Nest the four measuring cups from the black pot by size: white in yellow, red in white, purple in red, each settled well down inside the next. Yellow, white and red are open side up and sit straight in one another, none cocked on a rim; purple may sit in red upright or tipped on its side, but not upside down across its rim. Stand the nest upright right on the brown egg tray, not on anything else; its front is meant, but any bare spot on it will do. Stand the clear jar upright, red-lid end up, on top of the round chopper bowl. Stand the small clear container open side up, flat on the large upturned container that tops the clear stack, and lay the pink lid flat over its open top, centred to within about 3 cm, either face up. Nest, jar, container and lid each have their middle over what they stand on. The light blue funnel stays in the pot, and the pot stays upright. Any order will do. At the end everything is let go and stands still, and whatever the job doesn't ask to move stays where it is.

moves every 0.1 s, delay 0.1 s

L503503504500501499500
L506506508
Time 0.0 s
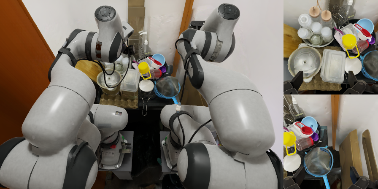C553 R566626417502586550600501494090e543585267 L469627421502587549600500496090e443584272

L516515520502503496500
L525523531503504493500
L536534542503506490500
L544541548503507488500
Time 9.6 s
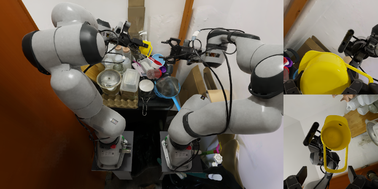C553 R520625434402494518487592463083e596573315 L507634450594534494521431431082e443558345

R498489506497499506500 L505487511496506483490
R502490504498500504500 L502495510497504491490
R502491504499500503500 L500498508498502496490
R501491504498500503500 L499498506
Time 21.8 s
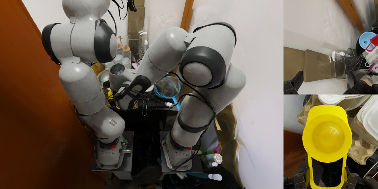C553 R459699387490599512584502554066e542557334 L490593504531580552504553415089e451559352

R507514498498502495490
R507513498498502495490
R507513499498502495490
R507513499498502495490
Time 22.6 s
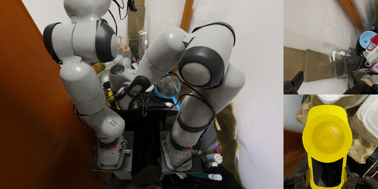C553 R460700386491599511584501554066e541557335 L490593505530580552504553415089e452559352

R502507500499502497490
R501503501
R500501500
hold
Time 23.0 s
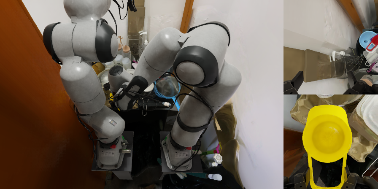C553 R461703386494599510585499552066e539558336 L490593505530580552504553415089e452559352

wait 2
R501503501
R500507504500499500490
R498513507
R496517509
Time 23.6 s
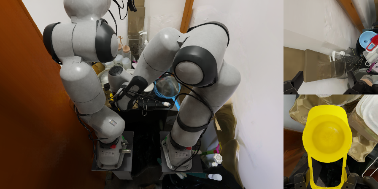C553 R461703386495599510586499552066e538558336 L490593505530580552504553415089e452559352

R495518510
R495514509
R496512508
R496509508
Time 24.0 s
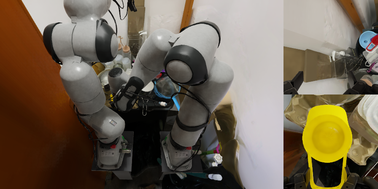C553 R461708388496599510586498551066e533559339 L490593505530580552504553415089e452559352

R496509507500497502490
R496509507500497502490
R497509507500497502490
R497509507
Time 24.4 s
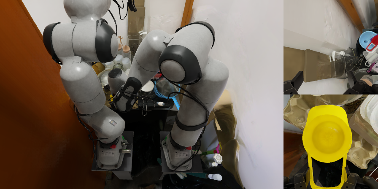C553 R460711390496599510586498551066e530560341 L490593505530580552504553415089e452559352

R497506506
R498504504
R498502503
R498500502
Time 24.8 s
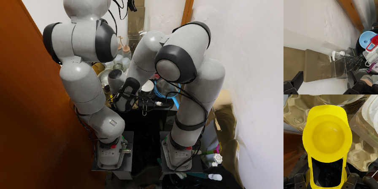C553 R460713391496599511586498552066e527561342 L490593505530580552504553415089e452559352

R498500502
R498500502
R499500502
R499500502
R499500502
R499500502
R499500502
hold
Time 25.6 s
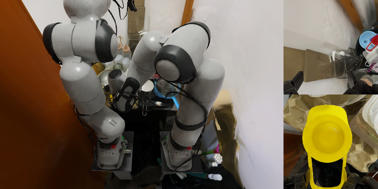C553 R459712391496599511585498552066e527561342 L490593505530580551504553415089e452559352

hold
hold
R501500498
R501500497
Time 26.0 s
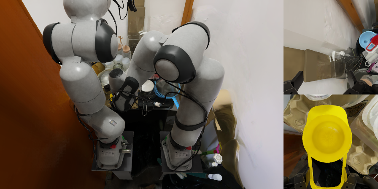C553 R459713392494599510585499553066e527561342 L490593505530580551504553415089e452559352

R501500497
R501500497
R501500497
R501500497
R500499498
R500499498
R499499498
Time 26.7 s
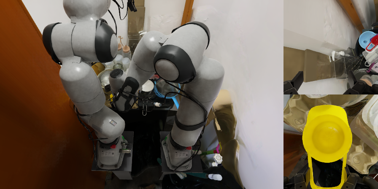C553 R460713392494599510585499553066e527561342 L490593504530580551504553415089e452559352

R499499498
R499499498
R499499498500500500514
R499499498500500500509
R499499498500500500509
R499499498
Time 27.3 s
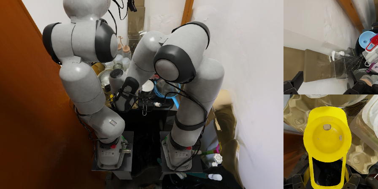C553 R460713392494599510585500553073e527561342 L490593504530580551504553415089e452559352

R499499498
R500499498
R500499499
hold
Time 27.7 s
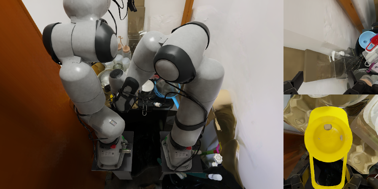C553 R459713391494599510584500554074e527561342 L490593504530580551504553415089e452559352

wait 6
R500494499
R500490499
R501477499
R502464499
R505449498
R507438498
R510433498
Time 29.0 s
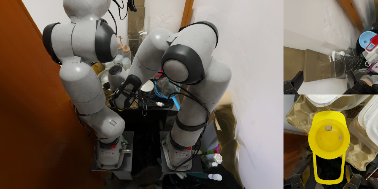C553 R459705391494599510585500553074e534559339 L490593504530580551504553415089e452559352

R513432498
R518434505500505500500
R523436512500510499500
R530449533499525499500
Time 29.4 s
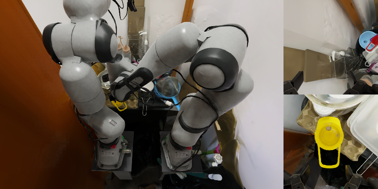C553 R462687390494599509586501552074e550557331 L490593504530580551504553415089e452559352

R534462550498538500500
R537475563498548500500
R537483569497552499500
R535487570496553498500
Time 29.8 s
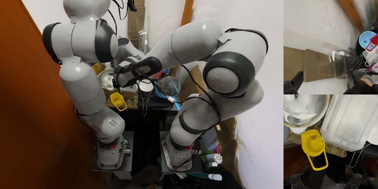C553 R470676400495600508597503525074e557557326 L490593504530580551504553415089e452559352

R532489570495554498500
R530492572494554498500
R530494573493554498500
R531496574492554498500
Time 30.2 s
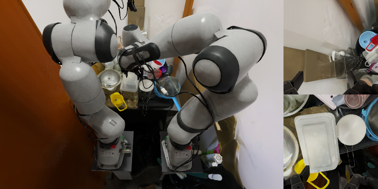C553 R481671418497600506596505472074e554557328 L490593504530580551504553415089e452559352

R531498575491554498500
R532500576490553499500
R532503576489553499500
R532507577487553500500
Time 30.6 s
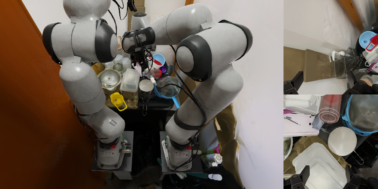C553 R492669440496600498562501422074e545558340 L490593504530580551504553415089e452559352

R532510577485552501500
R532515578483551503500
R533519578481550504500
R533523579480550505500
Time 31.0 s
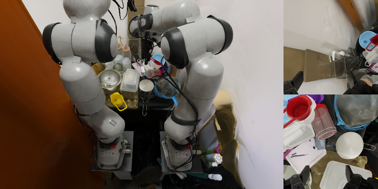C553 R502670459486598488514490402074e538563356 L490593504530580551504553415089e452559352

R533527579479549506500
R531527574480545505500
R529526568481541505500
R522522553485531503500
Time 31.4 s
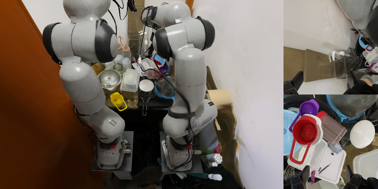C553 R511674477471594482473474407074e535572374 L490593504530580551504553415089e452559352

R516517540488522502500
R509511524492513501500
R504506514494508500500
R502504507495505499500
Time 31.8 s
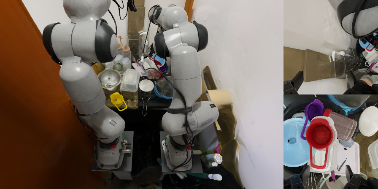C553 R517679490461590480453462420074e537583387 L490593504530580551504553415089e452559352

R502503504496504499500
R504504503496503499500
R504506503496503499500
R505507502496503499500
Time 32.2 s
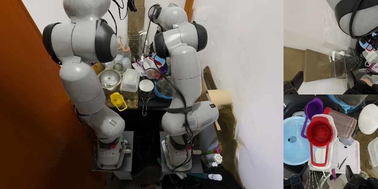C553 R516678491461590480452462421074e537584388 L490593504530580551504553415089e452559352

R505507503497503499500
R505507503497503499500
R504511502496503499500
R504515501496503499500
R503523500496504499500
R502530499496504499500
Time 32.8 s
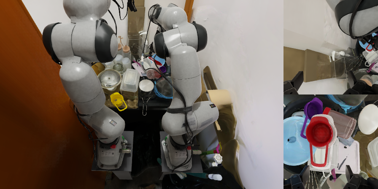C553 R516679491461590480452461421074e536585388 L490593504530580551504553415089e452559352

R502527500497504499500
R502528500497503499500
R502526500498503499500
R502525500498503500500
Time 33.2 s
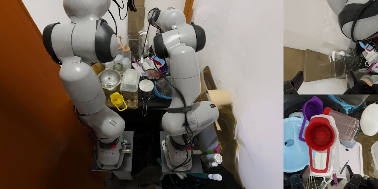C553 R515685490461590478451460422074e536586390 L490593504530580551504553415089e452559352

R503520500499503500500
R503519500
R503518500
R503518500
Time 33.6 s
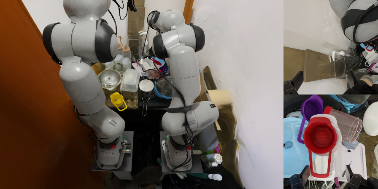C553 R515688490461590479450460423074e535587390 L490593504530580551504553415089e452559352

R503519500
R503520500
R503519501
R503516501
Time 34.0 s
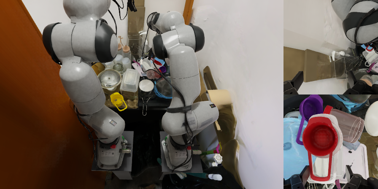C553 R514691489461590479450460423074e535587390 L490593504530580551504553415089e452559352

R504514501
R504512501
R504511501
R504510501
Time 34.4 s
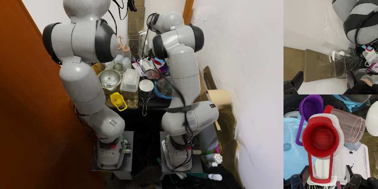C553 R514692489461590479450460424074e535588391 L490593504530580551504553415089e452559352

R504510501
R504510501
R503508501
R503507501
R503506501
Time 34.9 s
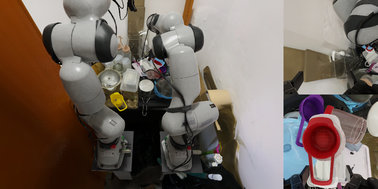C553 R514693489461590479449460424074e535588391 L490593504530580551504553415089e452559352

R503506501
R503506501
R503504501
R502502501
hold
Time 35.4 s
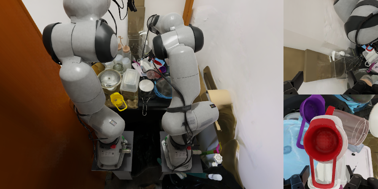C553 R515695489461589478449459424074e535589392 L490593504530580551504553415089e452559352

hold
R499498501
R499498501
R500498501
R500498501
R500498501
R500498501
R500499501499500500460
R500499500499500500460
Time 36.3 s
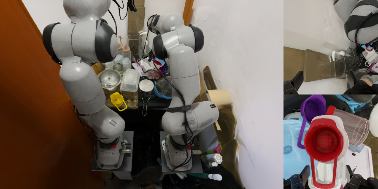C553 R515695490461589479449460424074e536589392 L490593504530580551504553415089e452559352

R500500500499500500460
R500501499499500500460
R500501499499500500460
R500501499499500500460
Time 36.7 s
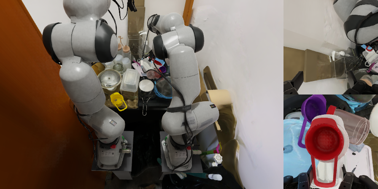C553 R515694490461589479449460424055e536589392 L490593504530580551504553415089e452559352

R500501499499500500460
hold
hold
hold
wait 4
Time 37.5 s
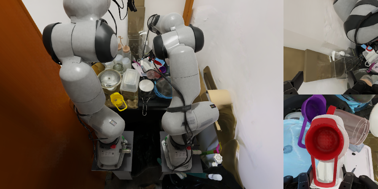C553 R515694490461589478449459424055e536589392 L490593504530580551504553415089e452559352

hold
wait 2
R500496499
R500491499
R500477499
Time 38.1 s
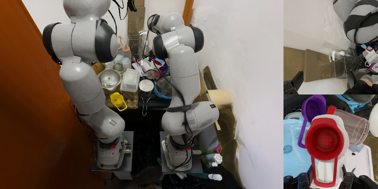C553 R515694490460589478450459424055e536589392 L490593504530580551504553415089e452559352

R501464500
R500448496502498498490
R500436490503496497490
R492438470509484494490
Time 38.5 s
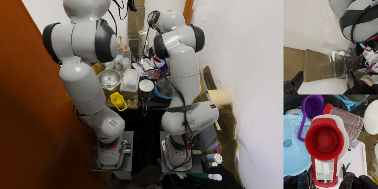C553 R514689491459589478451458423055e536588392 L490593504530580551504553415089e452559352

R486444452515473491490
R476456434521462489490
R470465422525456489490
R469471414526453489490
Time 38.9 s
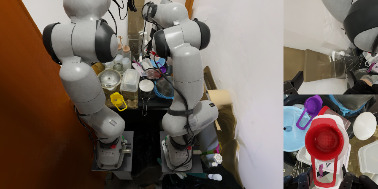C553 R508671483471594481471473408055e535576378 L490593504530580551504553415089e452559352

R471473411527451490490
R474473411527450490490
R477474413527449491490
R477476414526448492490
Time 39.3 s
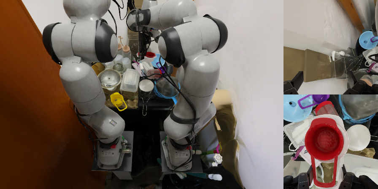C553 R495663462487599495517497401055e538562354 L490593504530580551504553415089e452559352

R477479416526448493490
R477484418524447494490
R476488420522446494490
R476495421519444494490
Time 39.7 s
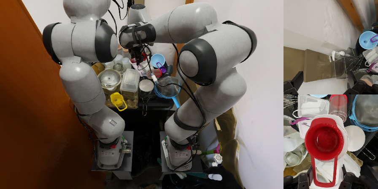C553 R484657439492599511563514424055e549557333 L490593504530580551504553415089e452559352

R475500423517443495490
R475509426512443495490
R476516428508443495490
R476525431504443495490
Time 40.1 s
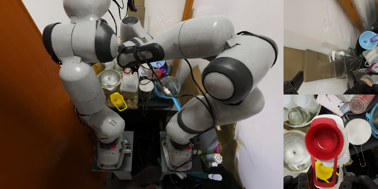C553 R474658417489598517594515471055e558558321 L490593504530580551504553415089e452559352

R474531433500443495490
R474539437497446496490
R473544439494448496490
R477558457495461498490
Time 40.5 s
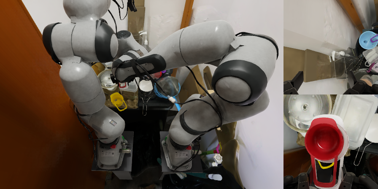C553 R467667397490599508596508525055e560558322 L490593504530580551504553415089e452559352

R481570474496472499490
R487574490499484500490
R492573499500491500490
R495556501500495501490
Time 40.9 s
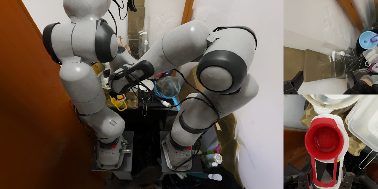C553 R462686389491600501587507549055e551557330 L490593504530580551504553415089e452559352

R496539500500496502490
R496519499501496502490
R496505497501496503490
R495497496501496503490
